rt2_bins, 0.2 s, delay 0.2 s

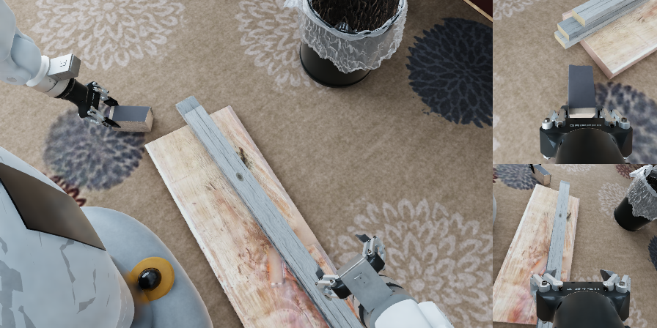R 395 -175 261, 25 49 -84, 96 -4 26, 87. L 259 437 34, 37 -33 -87, -66 -75 0, 45. Camera 156 -204 1128, 23 29 -93, 78 -63 0

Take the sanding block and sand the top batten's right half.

0 128 128 128 128 128 128 37 128 129 128 129 128 128 255
